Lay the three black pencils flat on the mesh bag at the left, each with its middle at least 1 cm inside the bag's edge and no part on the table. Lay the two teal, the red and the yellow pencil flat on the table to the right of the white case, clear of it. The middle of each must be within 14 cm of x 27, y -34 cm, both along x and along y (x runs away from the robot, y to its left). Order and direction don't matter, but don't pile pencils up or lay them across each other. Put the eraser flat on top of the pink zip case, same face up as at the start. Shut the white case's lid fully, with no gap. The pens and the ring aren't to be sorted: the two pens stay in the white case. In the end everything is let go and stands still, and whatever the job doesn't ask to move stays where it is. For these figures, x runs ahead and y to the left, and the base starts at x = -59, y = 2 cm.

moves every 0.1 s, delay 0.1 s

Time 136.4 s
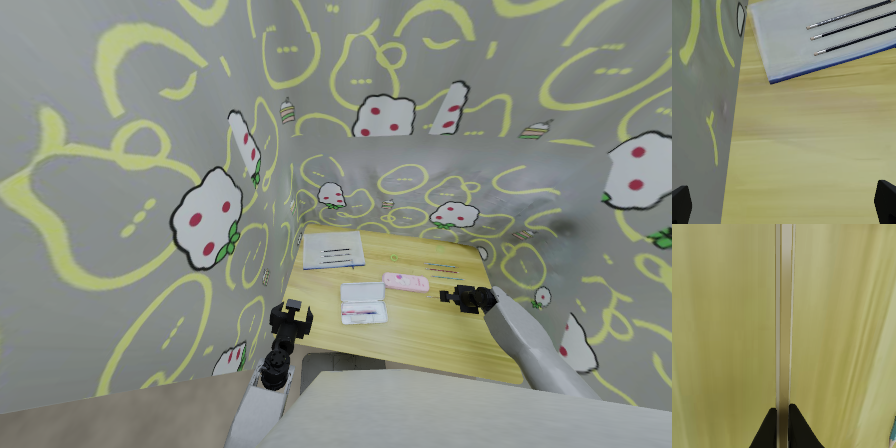C554 R642715300504598520512480597005e636630185 L471680286504559580598515484089e456625136 E500553

R526515505501502500500
R512517504
R502518502
R496516500
R496512500
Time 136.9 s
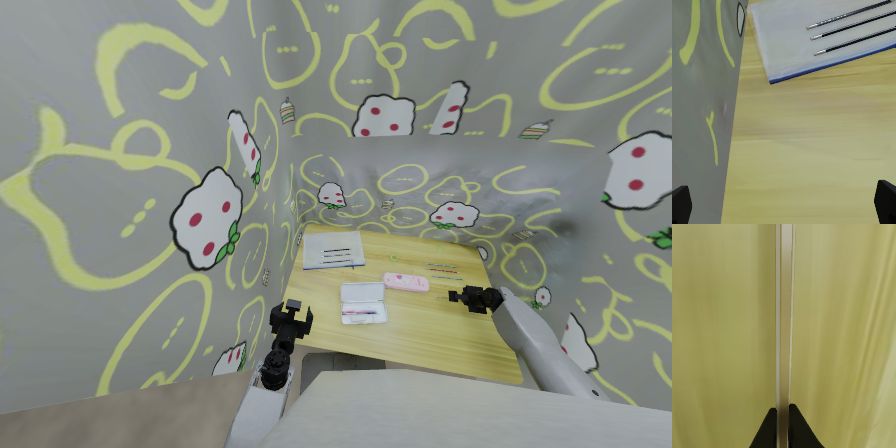C554 R650722301504598520513479597005e637630188 L471680286504559580598515484089e456625136 E500553

R499507501
R499505502
R498503502
R498501502
R498501501
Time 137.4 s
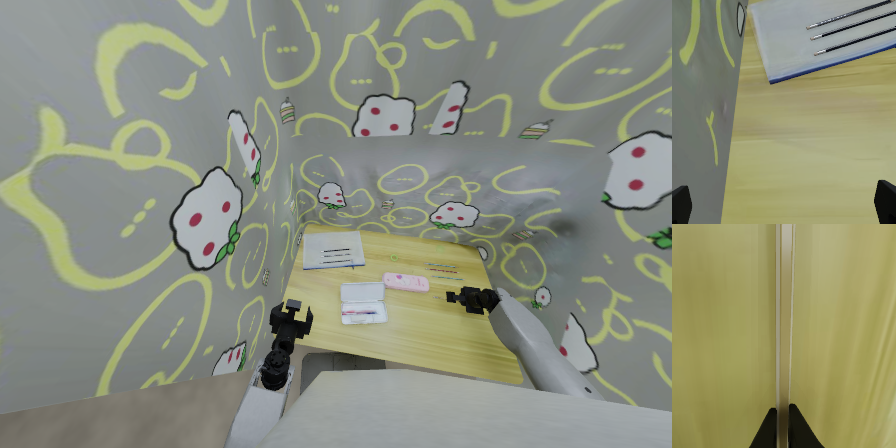C554 R650724301504598520514479597005e636631189 L471680286504559580598515484089e456625136 E500553

R498501500
R498501500
hold
hold
hold
